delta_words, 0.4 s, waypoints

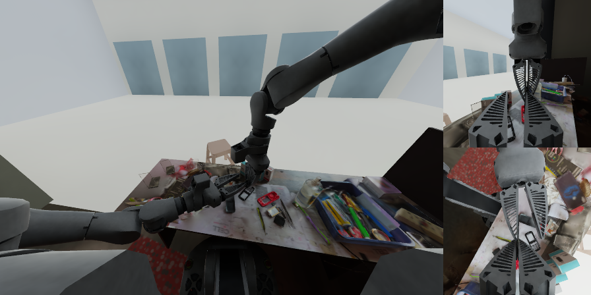R 110 430 370, -6 100 -4, -35 1 94, 2. L 72 415 383, 87 6 49, 49 0 -87, 45. Base. Camera 608, -1 54 84, 100 2 0

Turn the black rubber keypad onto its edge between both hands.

R right 14 down 1 away 6 tipright 1 close 2 L left 1 down 1 away 1 tipaway 0 close 1 B500500500
